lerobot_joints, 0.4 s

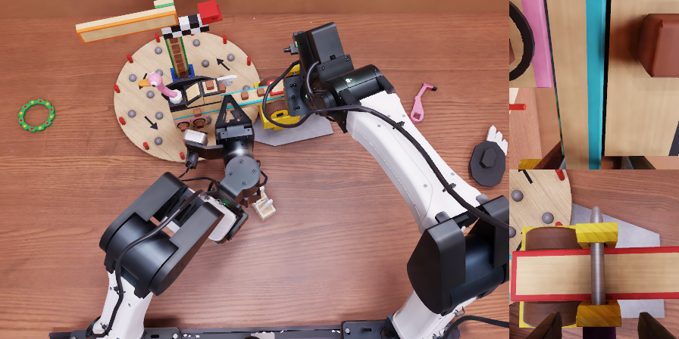R joints 22 107 91 -43 3 9, 444 -87 179, 49 13 -86, 20 -98 -3, 41. L joints -40 124 46 78 -48 -88, 438 51 143, 99 14 1, -1 -2 100, 26. Camera 48 24 895, 32 -2 -95, -3 -100 1
{"right_j1.pos": 22.1, "right_j2.pos": 107.0, "right_j3.pos": 91.3, "right_j4.pos": -43.4, "right_j5.pos": 3.3, "right_j6.pos": 9.4, "right_grip.pos": 45, "left_j1.pos": -39.5, "left_j2.pos": 123.8, "left_j3.pos": 46.3, "left_j4.pos": 78.4, "left_j5.pos": -47.7, "left_j6.pos": -87.9, "left_grip.pos": 29}

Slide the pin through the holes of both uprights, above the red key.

{"right_j1.pos": 22.2, "right_j2.pos": 105.6, "right_j3.pos": 88.7, "right_j4.pos": -44.1, "right_j5.pos": 3.7, "right_j6.pos": 9.3, "right_grip.pos": 46, "left_j1.pos": -39.2, "left_j2.pos": 123.8, "left_j3.pos": 45.9, "left_j4.pos": 78.3, "left_j5.pos": -46.8, "left_j6.pos": -89.2, "left_grip.pos": 0}
